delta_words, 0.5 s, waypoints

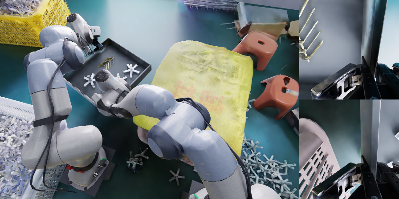R -194 1007 444, 4 100 6, -76 -1 65, 10. L -354 1004 879, 19 96 21, -77 1 64, 10. Camera 1322, 1 91 42, 100 -1 0

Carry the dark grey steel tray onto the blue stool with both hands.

R left 4 down 87 away 3 ccw 1 tipright 1 close 9 L right 1 down 96 away 1 tipnear 1 tipleft 1 close 10
